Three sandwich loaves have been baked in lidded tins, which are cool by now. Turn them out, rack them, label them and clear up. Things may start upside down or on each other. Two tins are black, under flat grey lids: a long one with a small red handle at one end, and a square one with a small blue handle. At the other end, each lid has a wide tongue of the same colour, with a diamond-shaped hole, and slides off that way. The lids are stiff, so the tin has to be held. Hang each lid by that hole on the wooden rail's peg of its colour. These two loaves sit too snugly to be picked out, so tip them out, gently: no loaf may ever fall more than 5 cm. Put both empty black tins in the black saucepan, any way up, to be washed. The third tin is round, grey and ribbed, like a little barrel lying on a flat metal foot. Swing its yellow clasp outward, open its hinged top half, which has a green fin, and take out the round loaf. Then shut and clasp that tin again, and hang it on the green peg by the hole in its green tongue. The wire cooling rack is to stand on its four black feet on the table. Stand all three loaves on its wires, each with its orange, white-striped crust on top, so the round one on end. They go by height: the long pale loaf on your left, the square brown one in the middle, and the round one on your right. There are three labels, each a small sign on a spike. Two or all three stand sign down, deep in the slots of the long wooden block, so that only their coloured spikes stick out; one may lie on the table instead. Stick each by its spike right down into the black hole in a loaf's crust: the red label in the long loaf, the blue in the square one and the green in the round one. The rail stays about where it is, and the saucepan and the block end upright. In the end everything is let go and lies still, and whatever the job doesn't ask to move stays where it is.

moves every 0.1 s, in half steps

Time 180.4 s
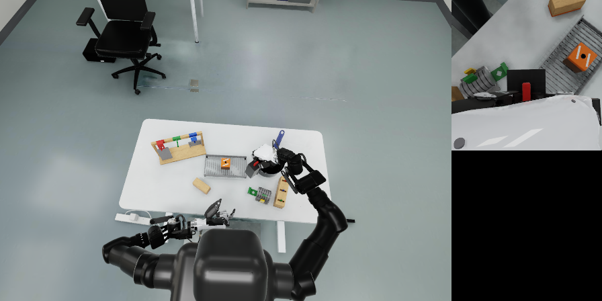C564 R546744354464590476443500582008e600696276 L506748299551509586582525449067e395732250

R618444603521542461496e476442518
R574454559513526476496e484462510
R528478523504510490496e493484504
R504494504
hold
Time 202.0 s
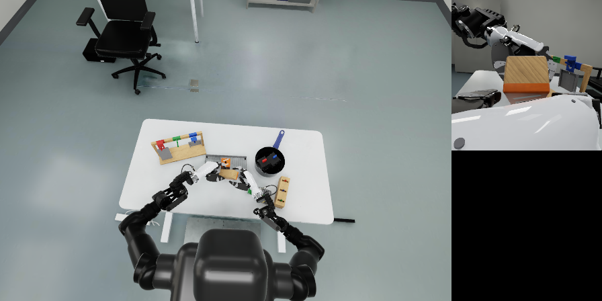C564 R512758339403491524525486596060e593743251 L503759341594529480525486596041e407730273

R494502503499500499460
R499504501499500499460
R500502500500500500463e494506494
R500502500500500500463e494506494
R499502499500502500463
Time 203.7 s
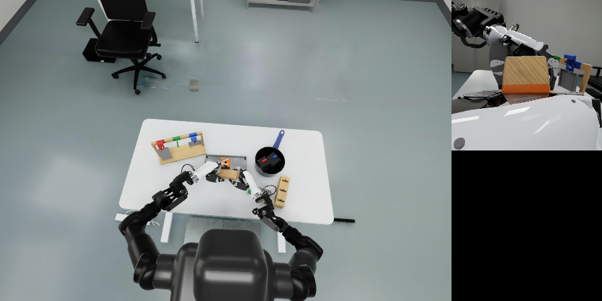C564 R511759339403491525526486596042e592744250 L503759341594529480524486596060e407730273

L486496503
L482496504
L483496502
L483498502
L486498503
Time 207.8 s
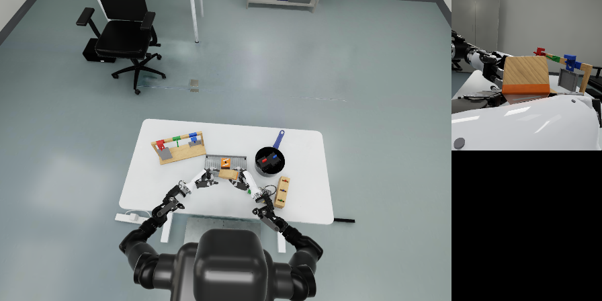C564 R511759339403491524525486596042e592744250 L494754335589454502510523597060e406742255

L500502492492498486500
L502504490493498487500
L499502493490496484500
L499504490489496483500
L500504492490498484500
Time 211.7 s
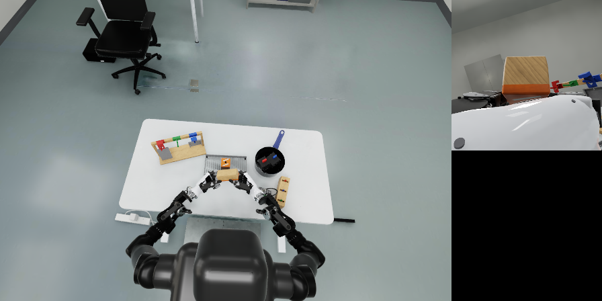C564 R510746333414457529513535593042e593745245 L498750333575435513514535593041e412747251

L500498500500500500464
L500500500500500500464
L500500500500500500464
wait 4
R499500499499500499528
R499500499499500499528
R499500499500498500521
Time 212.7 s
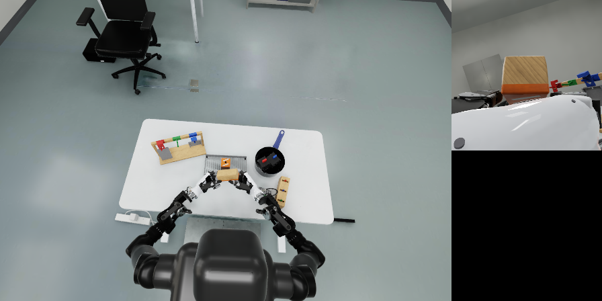C564 R510746333414458529514536592057e594745246 L498750333575435514514535592041e412747251

R499498499501498499506
hold
hold
hold
R511506492
R523512489
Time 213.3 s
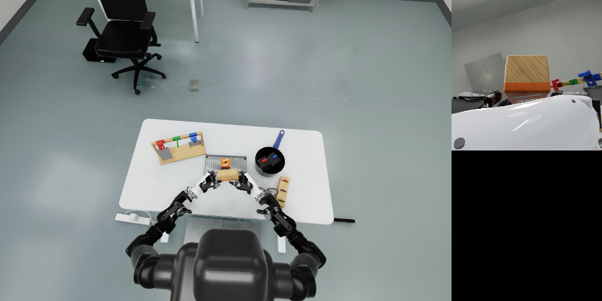C564 R511747332414458528513535593059e595745245 L498749333575435514514535592041e412747251

R528514492
R518508496
R514506497
R514506497
R516508496
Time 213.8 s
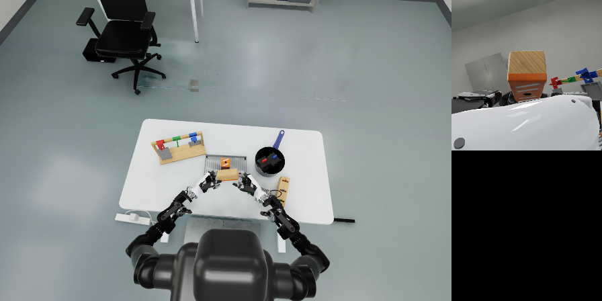C564 R515749331414458528513535593059e597744242 L498749333575435514514535593041e412747251

R516508496
R516506496
R517506498
R513504499
R506502500
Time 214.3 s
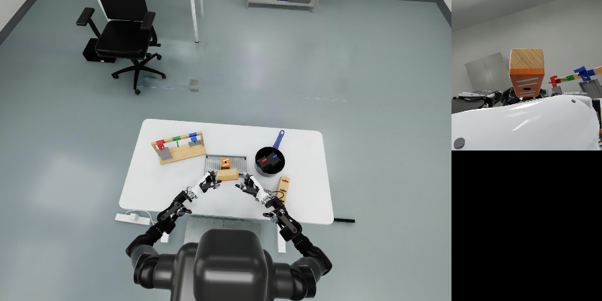C564 R518750330414458528513535593059e599743239 L498749333575435514514535593042e412747251

hold
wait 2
R538506508500508497500e510496485
R618520519500522486500e532480455
R675526520499532476500e548464434
R647522509498526477500e539466446
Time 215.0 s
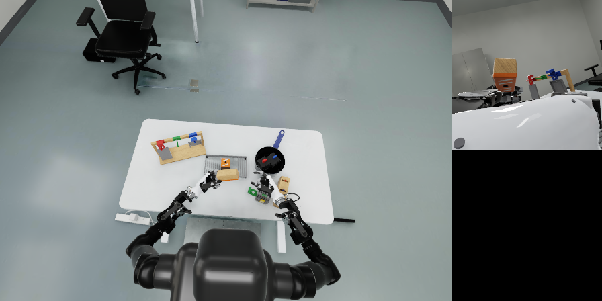C564 R542753333415467542532533589059e604739232 L498749333575435514514535593042e412747251

R565512496499510487500e519482474
R513506496
hold
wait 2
L497504503487498490490
L494506506474496481490
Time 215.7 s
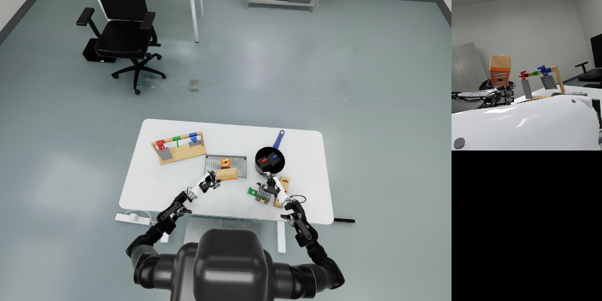C564 R547754333415470544535532588059e606737229 L498749333573433516515538591042e412747251

L496512507469496480490
L496510507471498478490
L496512507469498477490
L496514507469496477490
L494516508469496477490
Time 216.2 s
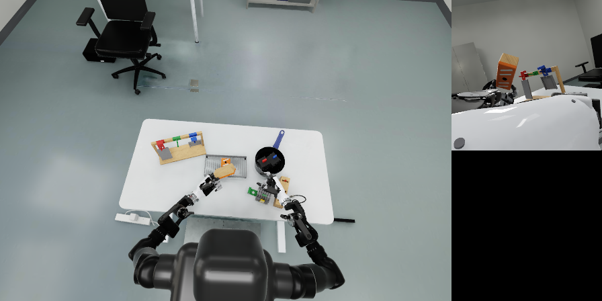C564 R547754333415470544535532588059e606737229 L496752336555427540523560577042e415749247

L494514508471496475490
L494514508471496475490
L494516508469496477490
L496516510469496477490
L497514508471496475490
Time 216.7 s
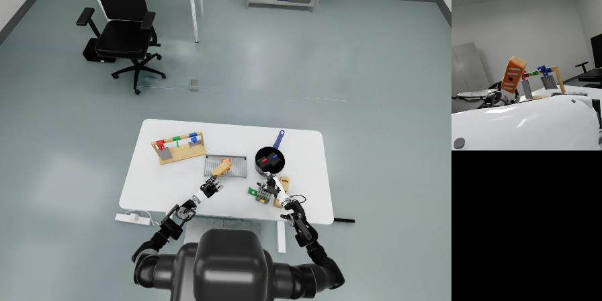C564 R547754333415470544535532588059e606737229 L494755339539430559534571562042e418751245

L497514508471496475490e503502500
L496514510471498475490e500500503
L493512513474498478490
L494514511472498477490
L497516508471498475490
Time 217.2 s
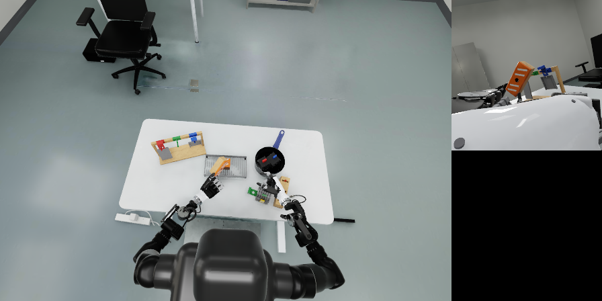C564 R547754333415470544535532588059e606737229 L492758342522441578549575543042e420752244

L496514510472498474490
L496514510472498474490e500500506
L497518511471498475490e496498510
L491516514474498478490
L493514513474498475490
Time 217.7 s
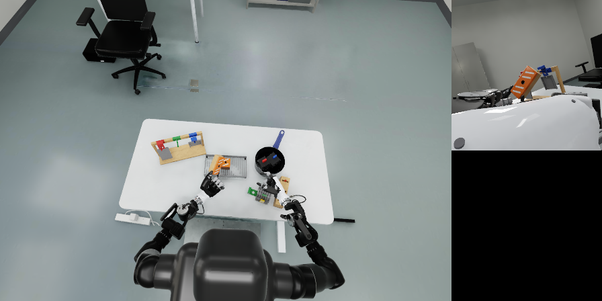C564 R547754333415470544535532588059e606737229 L490762345507461592568570524042e420752245

L496516513472498474490
L497518511472500474490
L496518510475500474490e497498511
L496516513475498474490e494496514
L488518517475498477490
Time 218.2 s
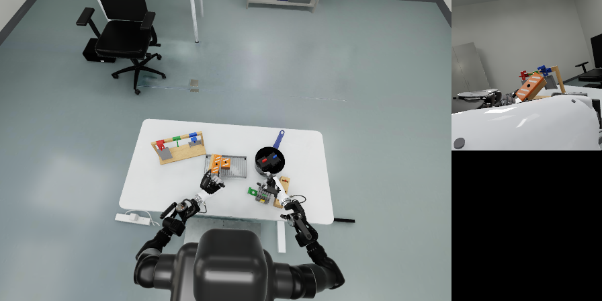C564 R547754333415470544535532588059e606737229 L488766348499485599583555509041e422752246

L490518515474498475490
L496518513472498474490
L497516511474500473490
L496516513474500473490e497496517
L494518514474498473490e494494520
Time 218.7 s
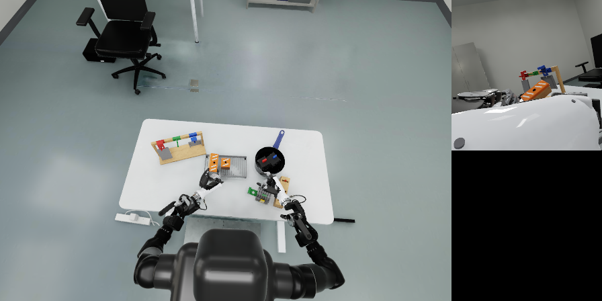C564 R547754333415470544535532588059e606737229 L486770351497508600593536500041e423752248

L490518515476498475490
L491518514475500474490
L498510507485500484490
L500508508486500486490
L498512510481500480490e491492520
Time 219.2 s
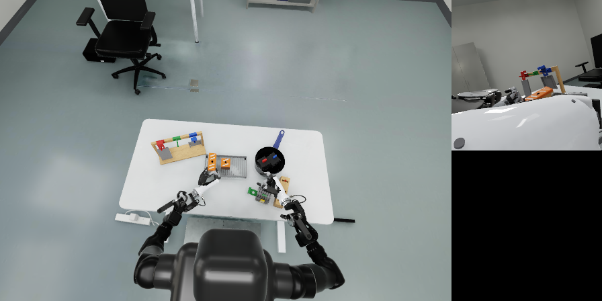C564 R547754333415470544535532588059e606737229 L484775355500529596599514496041e423752251

L497508508486500483490e485490520
L488508511490498490490
L494512508489498488490
L497514506489500488490
L500510506490500487490e490490518
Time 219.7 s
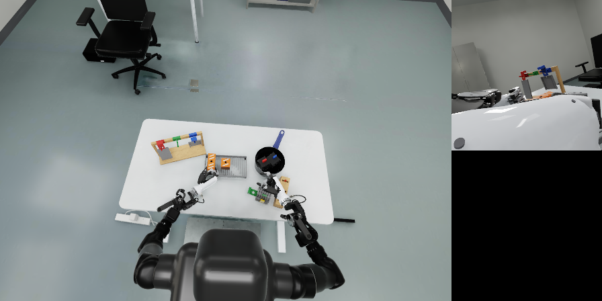C564 R547754333415470544535532588059e606737229 L483778356504540592600502495041e422751254

L500504506495500491490e484488518
L493504507
L496506501
L499510499
L500510500
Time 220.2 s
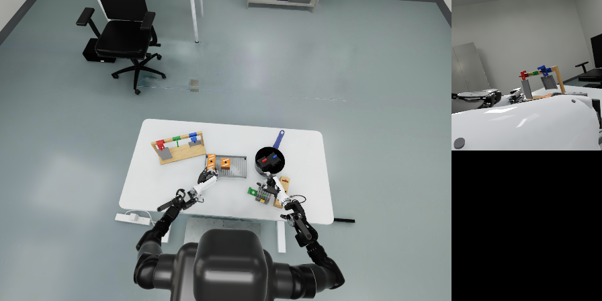C564 R547754333415470544535532588059e606737229 L482780357504541591600500495041e421749256

L503510500
L503506500e494494511
L503506500e493492513
L494506506
L497508503
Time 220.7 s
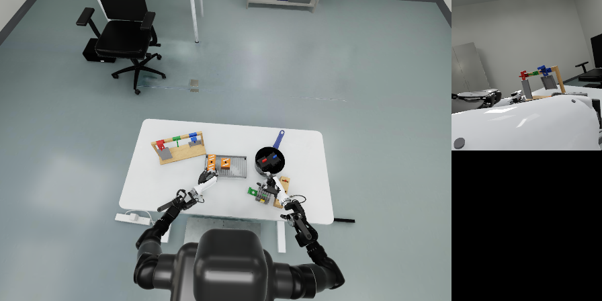C564 R547754333415470544535532588059e606737229 L483782357504541591600500495041e420748258

L500508500
L503508500
L503508500
L503504500
L503502497
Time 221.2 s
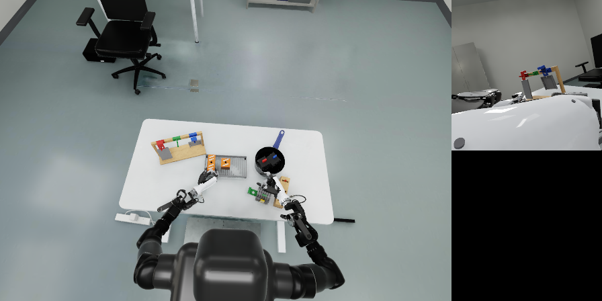C564 R547754333415470544535532588060e606737229 L482783357504541591600500495041e421748259

L503502497
hold
hold
hold
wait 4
R500500500500500500518 L500502500499500499529
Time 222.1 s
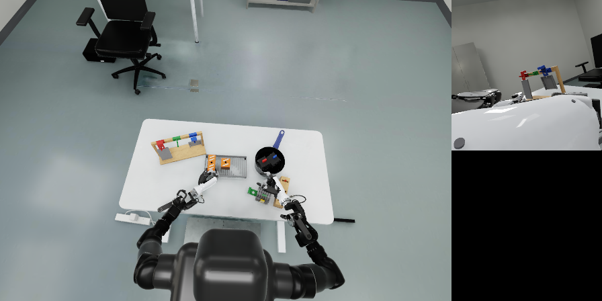C564 R547754333415470544535532588064e606737229 L483783357504540591600500495042e421749259

R500500500500500500518 L500500500499500499529
R500500500500500500510 L500500500500500500519
L500498500500500500505
hold
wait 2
L500492497
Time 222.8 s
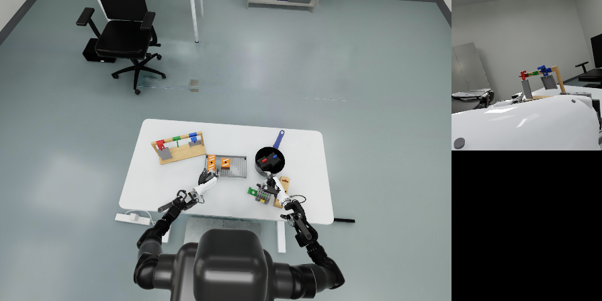C564 R547754333415470544535532588075e606737229 L483783357505541591600500495061e421749258

L497488494
L496488493
L496490493
L496490493
L494490494
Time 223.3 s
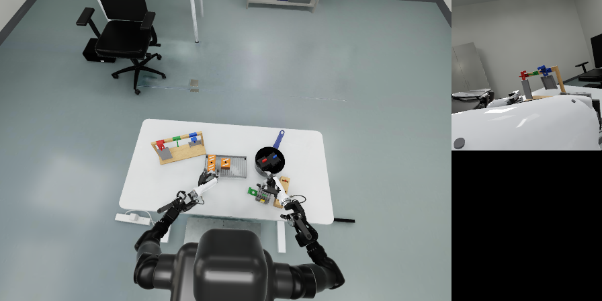C564 R547754333415470544535532588075e606737229 L483781354505541591600499495061e419749256

L494494497
L496494499
L497492497
L496492496
L494492497
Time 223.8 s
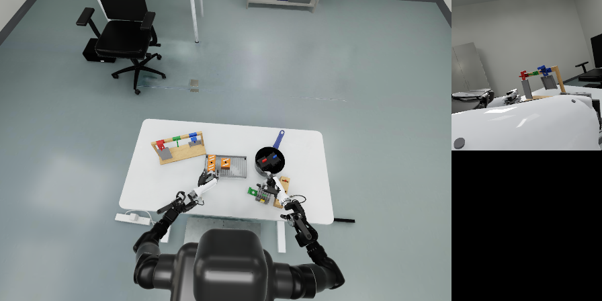C564 R547754333415470544535532588075e606737229 L483779353505541591600499495061e418749255

L494492497
L496492496
L496492496e487494501
L497492497e486492503
L496490499
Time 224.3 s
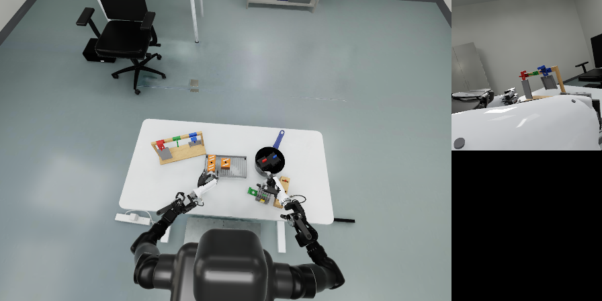C564 R547754333415470544535532588075e606737229 L483777352505541591600499495061e416748254

L496492499
L496496499
hold
hold
hold
hold
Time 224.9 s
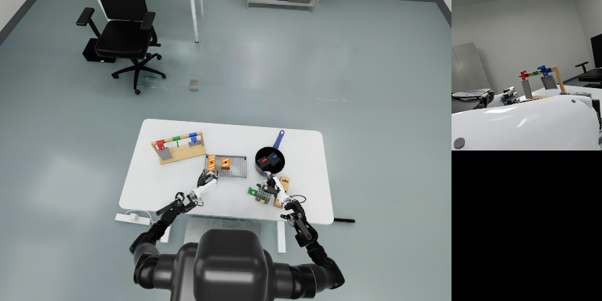C564 R547754333415470544535532588075e606737229 L483776352505541591600500495061e415748254

hold
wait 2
R500474500
R500450500
R503460500
R501486499
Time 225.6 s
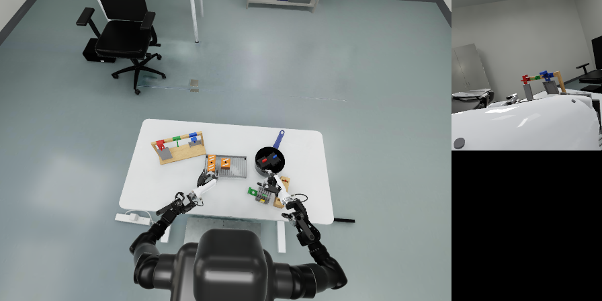C564 R547748333415470544535531588075e608735229 L483776352505541591600500495061e415748254

hold
hold
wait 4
R502512493497500494500e501498496
R502540473489502480500e507490485
R505570448484502463500e515482472
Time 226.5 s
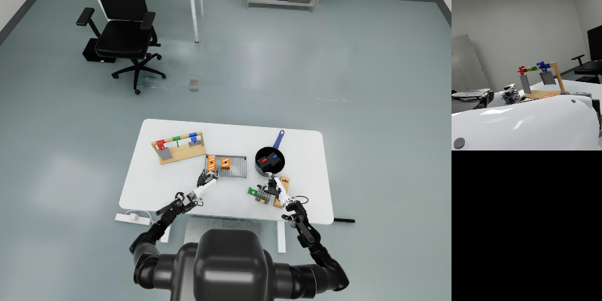C564 R548753329413482546539531586075e609734227 L483776352505541591600500495061e415748254

R510584421481502454500e519472462
R520580408480504453500e522464457
R524564407482506456500e521462458
R524540416487506463500e516464465
R517522431489504474500e513468473
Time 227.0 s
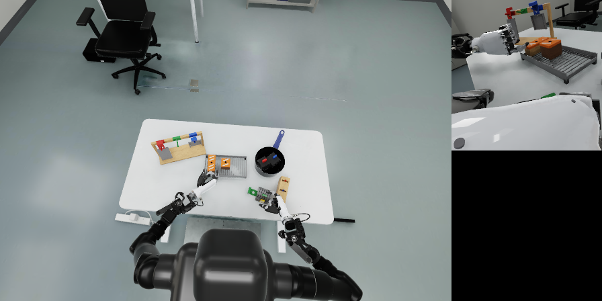C564 R554768309417522551555524580075e613726218 L483776352505541591600500495061e415748254

R509510458493504487500e509478483
R502504482e503490494
R500502494
hold
hold
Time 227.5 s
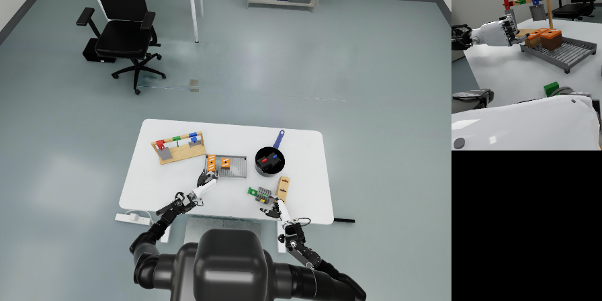C564 R555769305418526552557524578075e614724217 L483776352505541591600500495061e415748254

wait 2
R499516499
R499526499
R499528499
R500516500
R499514499
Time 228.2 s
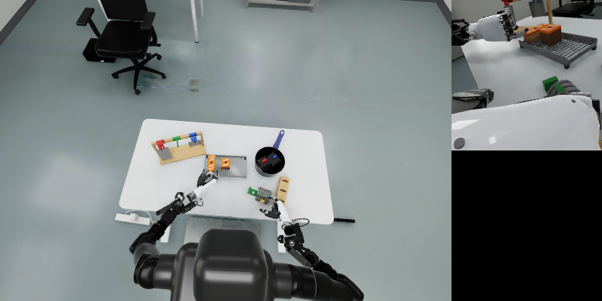C564 R555773305419526552557524578075e613726216 L483776352505541591600500495061e415748254

R497514500e486518486
R499516499e483520483
R500516500
R500516500
R499514501
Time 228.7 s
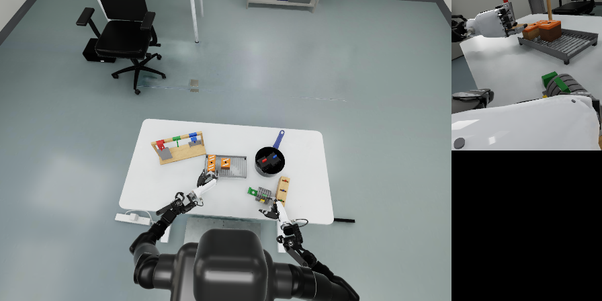C564 R555777305418526552557524578075e611729214 L483776352505541591600500495061e415748254

R499508499
hold
hold
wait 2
R489506503
R479514504
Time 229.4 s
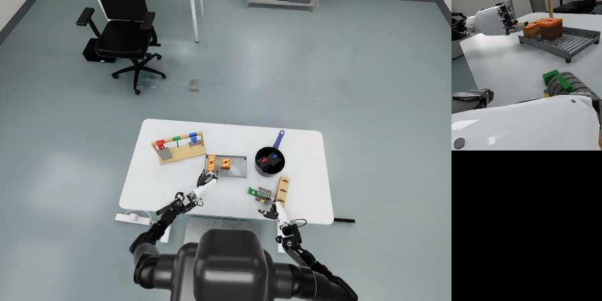C564 R553779305418526551557524579075e610730214 L483776352505541591600500495061e415748254

R477518505500498500500
R477516508
R484514501e479524493
R490512496e479520481
R496512487
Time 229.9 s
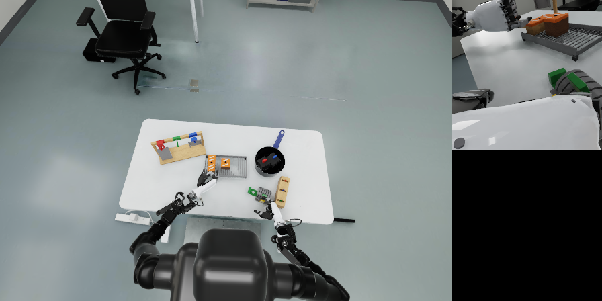C564 R549782305418526550556523579075e605736213 L483776352505541591600500495061e415748254

R496508484
R495506486
R493506484
R493506484e481508474
R493508484e478510471
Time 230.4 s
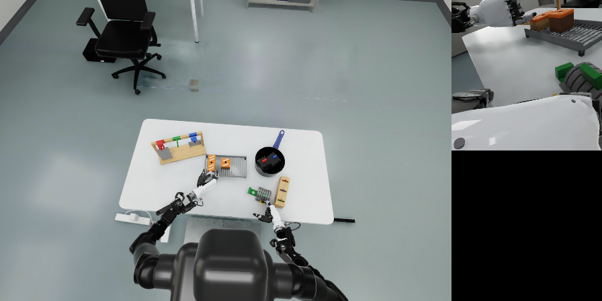C564 R548784301418527550556523580075e604736209 L483776352505541591600500495061e415748254

R496500490
R499492496
R503470500
R504452501
R503466503e500498494
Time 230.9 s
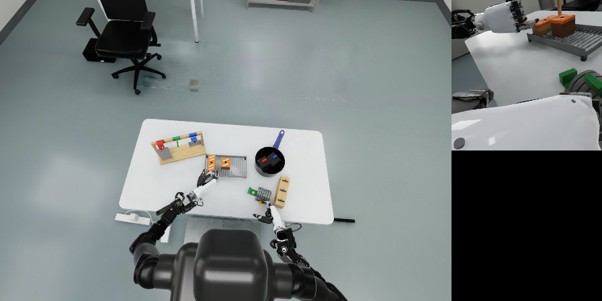C564 R547778300418526550556524579075e604735208 L483776352505541591600500495061e415748254

R501488504e493504493
hold
hold
hold
R501490504497506514500
R499480504492512530500
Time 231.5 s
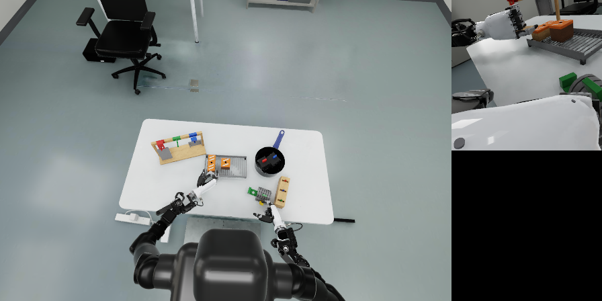C564 R547776301418521552557530577075e602736206 L483776352505541591600500495061e415748254

R497480506492514532500
R496486504492516532500
R497488506494516534500
R500490506494516534500
R503492506492518532500e492502491
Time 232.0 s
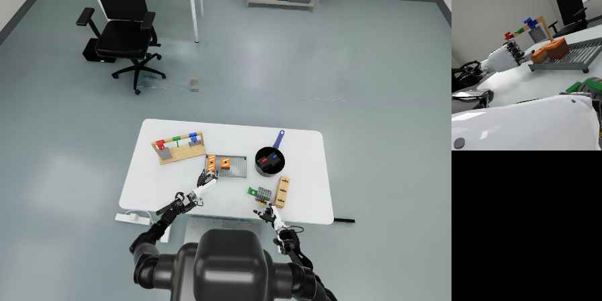C564 R546772302422499563553553566075e598738202 L483776352505541591600500495061e415748254

R503492506489518532500e494502494
R504492504491518531500
R507492507491520531500
R506496506491520531500
R508496506491520531500e486504488
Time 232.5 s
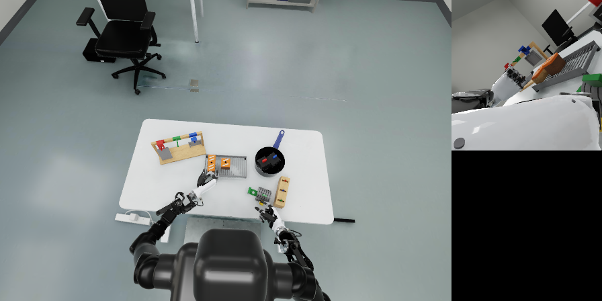C564 R546770303437484576544573552075e594739199 L483776352505541591600500495061e415748254

R511496506492520532500e487502490
R514496506492520530500
R513498504491520531500
R513500504489522532500
R513502504491522531500
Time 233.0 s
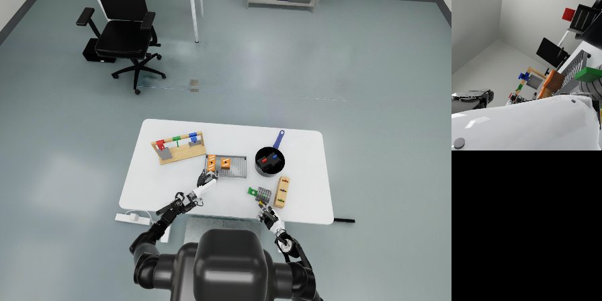C564 R549768305458475587529587539075e588741196 L483776352505541591600500495061e415748254

R513502504491522531500e479506490
R514502503491522531500e480504491
R514502503490520529500
R514502503491522531500
R513502504492522530500
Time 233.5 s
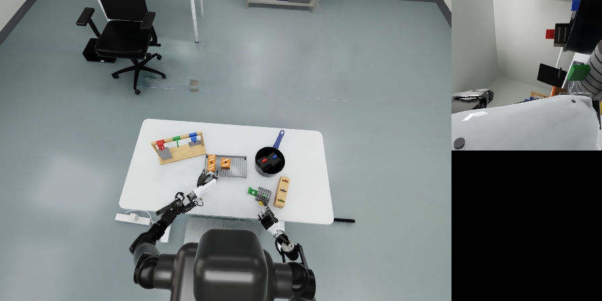C564 R552768306483473595509595528075e581743193 L483776352505541591600500495062e415748254

R514504503491524531500
R514502503492524532500e480502494
R513502504494522531500e486500494
R510504502492520530500
R511502503494522531500
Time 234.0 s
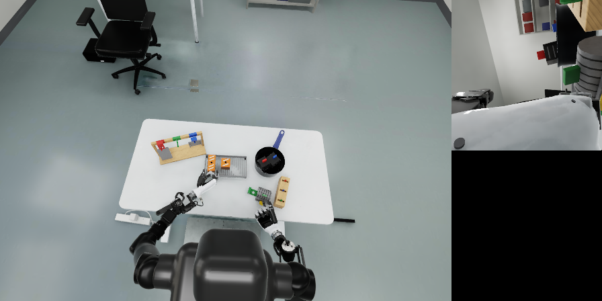C564 R555768307509478597486596523075e573745191 L483776352505541591600500495062e415748254

R513500504494522531500e479504495
R513500504494522531500e487502498
R508500503495520530500
R508498503495520532500
R513498504495522532500
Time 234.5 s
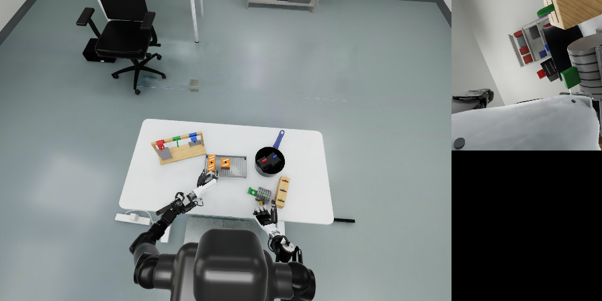C564 R557767308533489594463590523075e565746191 L483776352505541591600500495062e415748254

R513498504497522531500e482502498
R510498504498522532500e490500498
R506498503497520531500
R508498503497522531500
R511498503497522531500e490502501
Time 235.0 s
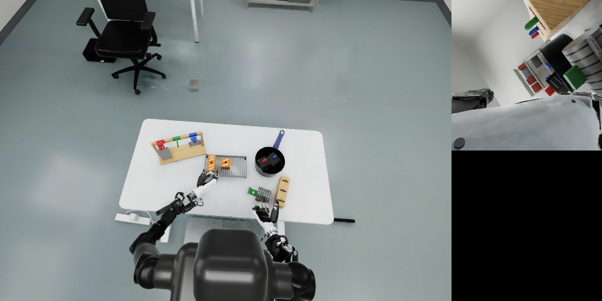C564 R560766309552505585443576531076e559747191 L483776352505541591600500495062e415748254

R508498503497520531500
R506498503498518530500
R506498503499520531500e507502502
R506500503498520532500e511502503
R504500501497520531500
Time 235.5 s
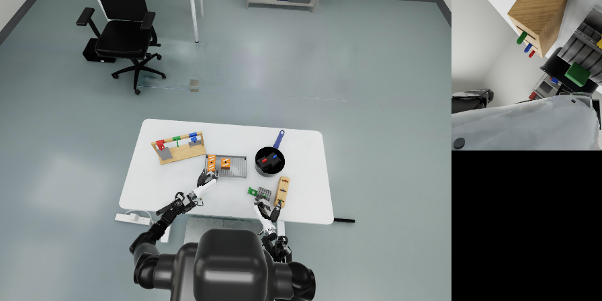C564 R562766309563522575431560540076e559747192 L483776352505541591600500495062e415748254

R504500501498520530500
R503500503498520532500e508504506
R503502500497520531500e514504506
R501502499498518530500
R499504499498518530500
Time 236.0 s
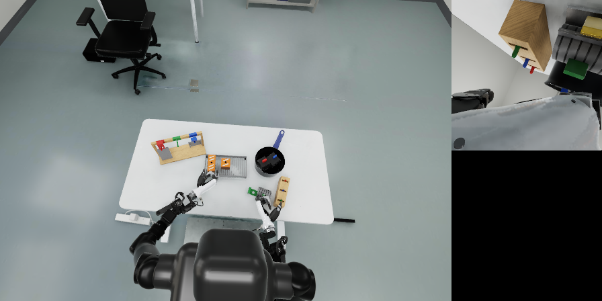C564 R564767309566545560425538555076e559748193 L483776352505541591600500495062e415748254

R501506499497520531500e508504509
R499506499497520531500e514506509
R497506497497520531500
R494506494497518531500
R494508494495520532500e510506510
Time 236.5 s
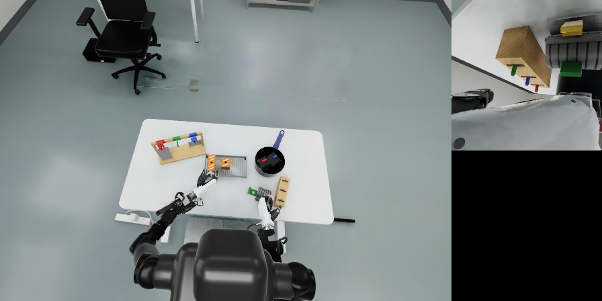C564 R565769308560566545429518568076e559749195 L483776352505541591600500495062e415748254

R492510494494520531500e515508513
R489510494494518528500
R489510491492518530500
R489510491494518528500e508506511
R490506496497510517500e520506512
